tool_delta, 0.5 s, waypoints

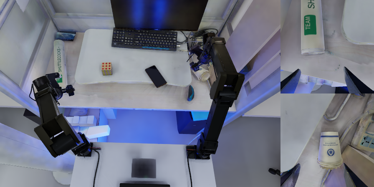R 362 809 600, 6 97 22, 85 -17 50, 74. L -415 827 434, -13 81 57, 98 0 22, 77. Camera 930, 1 89 46, 100 -1 0

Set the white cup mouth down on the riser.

R504521536500481500499 L579625488494510508501
